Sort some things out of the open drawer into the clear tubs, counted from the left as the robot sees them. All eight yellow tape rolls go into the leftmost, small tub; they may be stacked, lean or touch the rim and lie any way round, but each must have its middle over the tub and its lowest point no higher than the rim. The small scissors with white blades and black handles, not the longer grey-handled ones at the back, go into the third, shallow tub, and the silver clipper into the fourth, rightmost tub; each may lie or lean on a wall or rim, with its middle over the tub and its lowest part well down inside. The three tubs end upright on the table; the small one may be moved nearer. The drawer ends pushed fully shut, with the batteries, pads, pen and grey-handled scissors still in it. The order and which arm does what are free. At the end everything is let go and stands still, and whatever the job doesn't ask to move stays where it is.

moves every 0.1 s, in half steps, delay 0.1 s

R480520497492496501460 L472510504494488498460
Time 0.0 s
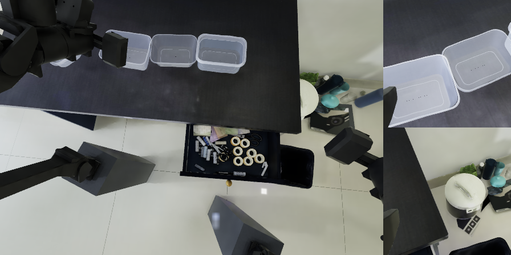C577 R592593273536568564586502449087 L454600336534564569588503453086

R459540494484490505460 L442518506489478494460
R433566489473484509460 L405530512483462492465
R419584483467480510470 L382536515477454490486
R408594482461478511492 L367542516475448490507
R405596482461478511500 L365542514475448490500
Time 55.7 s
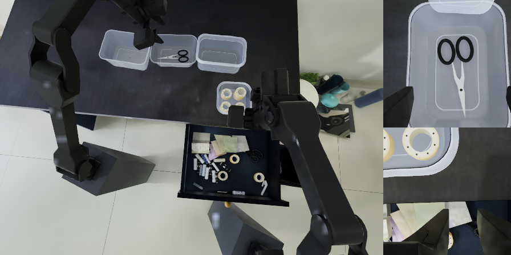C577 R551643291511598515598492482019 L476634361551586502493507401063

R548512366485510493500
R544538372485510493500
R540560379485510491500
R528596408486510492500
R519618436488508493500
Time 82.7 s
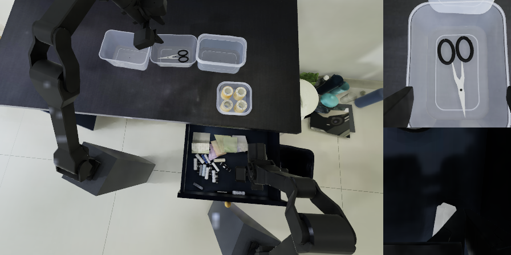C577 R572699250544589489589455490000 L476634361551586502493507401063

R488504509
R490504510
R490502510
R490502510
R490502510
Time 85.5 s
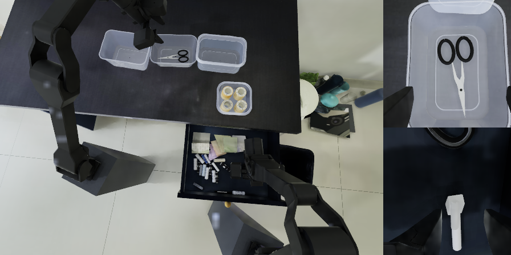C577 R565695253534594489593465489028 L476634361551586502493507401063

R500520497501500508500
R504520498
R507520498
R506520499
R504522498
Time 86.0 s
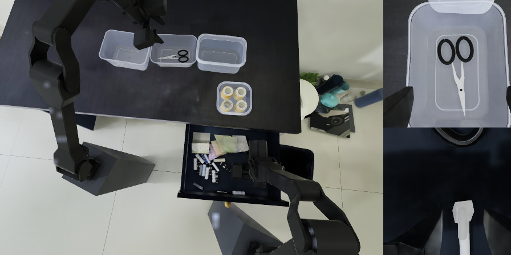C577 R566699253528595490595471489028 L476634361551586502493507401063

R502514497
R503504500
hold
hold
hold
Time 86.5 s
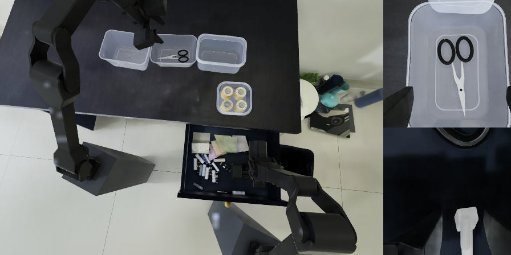C577 R566701253528595490595471489028 L476634361551586502493507401063

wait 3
R500500500500500500473 L496504472497490500460
R500500500500500500473 L497508442494480501460
R493470499500498500488 L499510403489466501460
R483440502500498500491 L497514376486458502473
R482398507509498505491 L494516364485454503495
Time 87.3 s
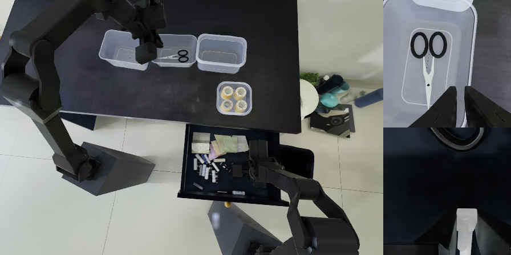C577 R565698253528595491595471489010 L476635347548587506509502400003

R487370513519496507491 L495516362483454502500
R495358516527494508491 L497518364483452502500
R498356516529492508491 L499520360483454502500
R496356525532490507491 L504520364485454503500
R494356534534490509491 L510520363485456503500
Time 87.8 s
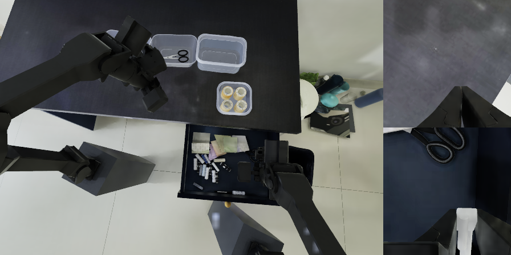C577 R563664257523597510597478489010 L477638311541591512548490413000

R486368557537490511491 L516522365486458502500
R480380578539490512491 L518524365486460502500
R472406605540488511491 L524528367486460502500
R467426621538488509491 L529528368488462503500
R462448635535490510491 L536530369489464501500
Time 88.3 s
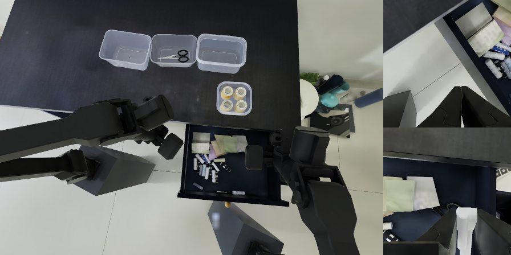C577 R559635276513590542599489492010 L482643277532594515575484436000

R459460638535490510491 L541530372489466501500
R458472639531492509491 L545532373489468501500
R456476638529492508491 L550532374489470501500
R453482639527492508491 L550534374489470501500
R451488639524492508491 L551534375489470501500
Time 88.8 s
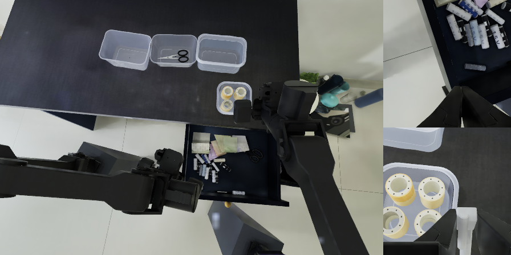C577 R549628311503575566600497498010 L493652245525596516591483461000

R451494639521494506491 L551542382492472501500
R449498638518496506491 L550552392492474501500
R450504626515496504491 L546572424494482501500
R453506616513496503491 L542586449497488500500
R465506584509496502491 L534590476499494502500
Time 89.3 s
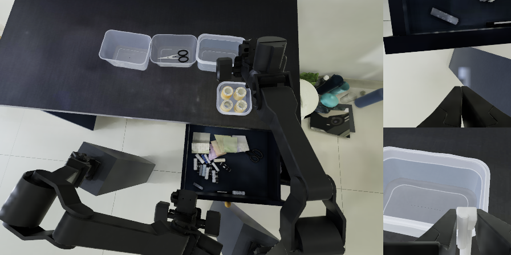C577 R537628344497564577600502503010 L505666221520597515597483482000

R475502562506498502491 L530588488
R490500530 L522572497
R495500509 L518556499
L511528499
L503510500
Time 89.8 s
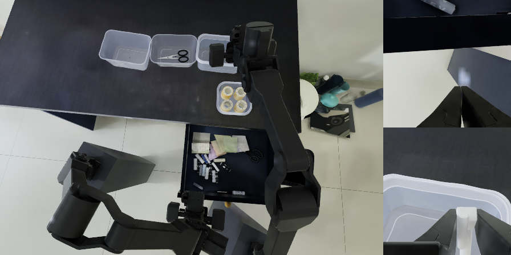C577 R533630355495562579600502504010 L510684219519597516597483484000

hold
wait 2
R497516518 L503498512
R492534537497498500491 L505498526501500498500
R490550535493498499491 L504498534
R491556528491498498491 L504498534
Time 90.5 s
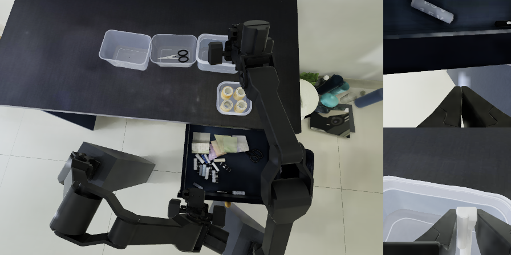C577 R533634359495562578600502504010 L511685222519597516597483484000

R496558515491498498491 L506498545504498498500
R499560504490500500491 L507500553507498498500
R498550499492500501491 L507500579511496499500
R499538502493500499491 L508500600517496498500
R499520502 L508502607518496496500
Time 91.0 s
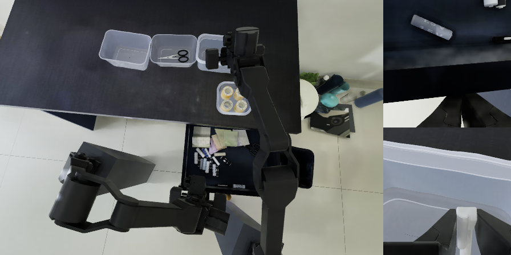C577 R532648361495568573600502505010 L513685234521596519597482484000

L508502607520494497500
L506500606518494499500
L506500606518496499500
L505502608518496499500
L505500608518494499500
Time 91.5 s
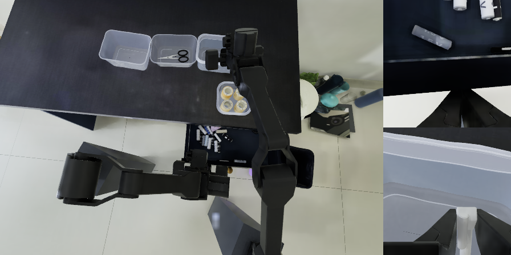C577 R532649361495569572600502505010 L515685259522592532597482484000

L505500605517494498500
L505502605518496499500
L502502592516496499500
L502500580514496498500
L500500553508496499500
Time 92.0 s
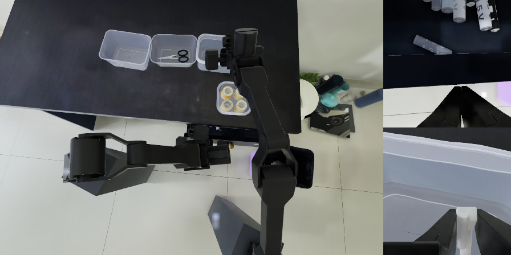C577 R532650361495569572600502505010 L517685283524587544597482484000

L497502533504498501500
L499502524
L499500524504498501500
L500500523
L498502522
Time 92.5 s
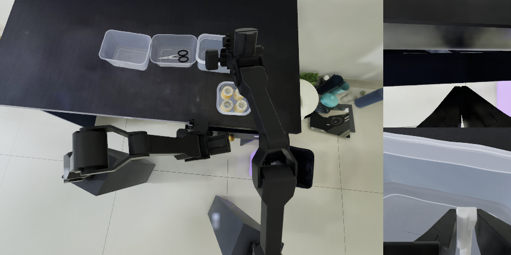C577 R532650361495569572600502505010 L518685290524585547597482484000

L499500524
L498500522504498501500
L498500522
L498500522
L497502518
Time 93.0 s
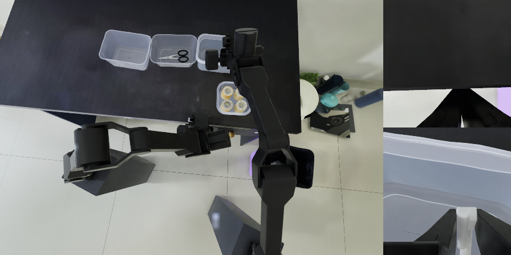C577 R532650361495569572600502505010 L518685294524585548597482484000

L497502513
L497500513
L496500512
L496500512
L499500512
L499502512
L496500512
L496500512
L496500512
L497500513
L496500512
L499500512
L496500512
L499500512
L499500512
L496498512
L496498512
L496500512
L496500512
R501500498500500500524 L493492487500498500500
R501500498500500500524 L488484460498498499500
R500468487500500500521 L462452451496500499500
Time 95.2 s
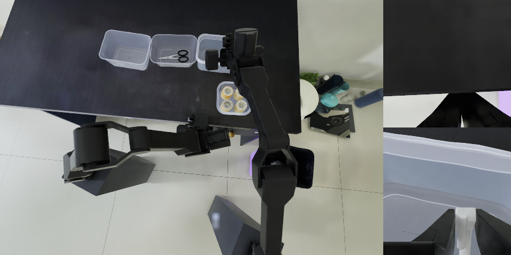C577 R532649361495569572600502505023 L517685293523585548597483484000

R501440476 L440426446490502500500
R511416437496500499500 L420408466489500501500
R515406405490500500500 L414404477490498503500
R519414381484500498500 L421410484490498503500
R522426370480500497500 L430418486492498501500
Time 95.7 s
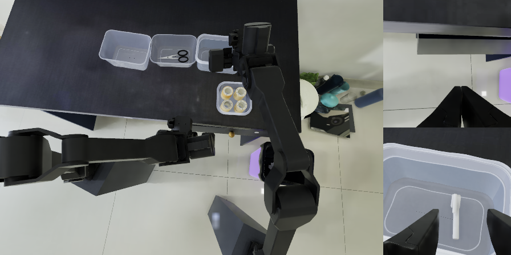C577 R534632347496573569600502505032 L501664284522588542597482486000

R522438373480500497500 L449440488494500501500
R522442383481500498500 L463458492494500501500
R516456414487500500500 L482480497
R511470437490500500500 L494492501
R503488470
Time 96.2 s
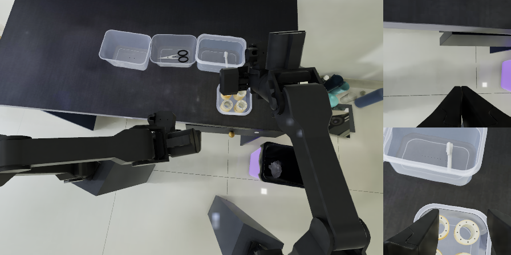C577 R538616321497582558600501504032 L492652282522590538598482487000

R500496490
hold
hold
hold
hold
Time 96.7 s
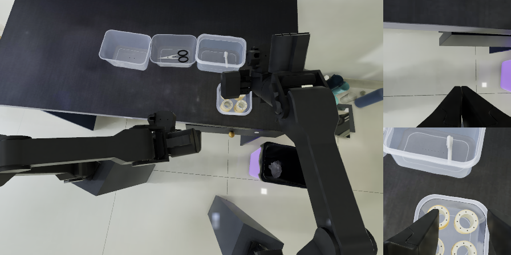C577 R538615319497583556600501504032 L492652282522590538598482487000

hold
hold
hold
hold
hold
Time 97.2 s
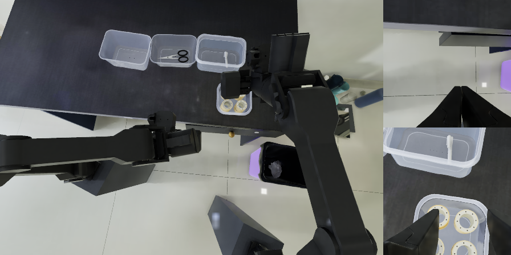C577 R538615319497583556600501504032 L492652282522590538598482487000

hold
hold
hold
hold
hold
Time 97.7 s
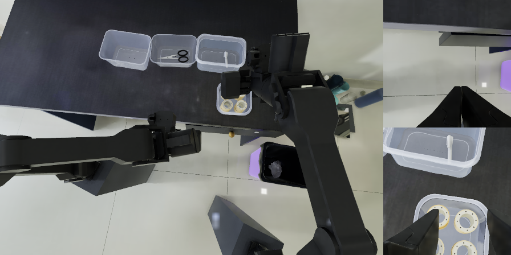C577 R538615319497583556600501504032 L492652282522590538597482487000

done
